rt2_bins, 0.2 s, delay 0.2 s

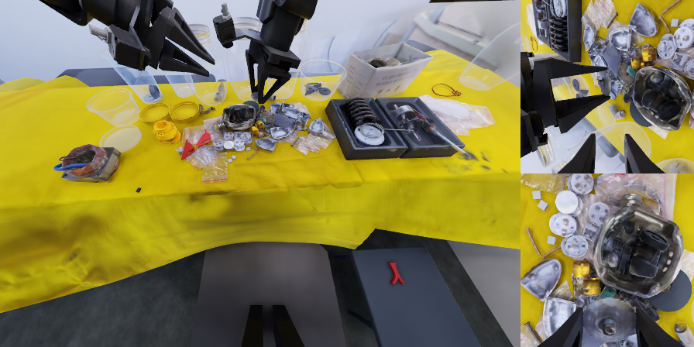R 536 29 95, -10 32 -94, 92 40 4, 37. L 514 124 162, 15 -74 -65, -14 64 -76, 20. Base. Camera 215 26 289, 50 0 -87, 0 -100 -1

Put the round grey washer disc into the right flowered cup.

0 124 136 134 144 136 117 175 128 126 128 128 128 127 202 128 128 128
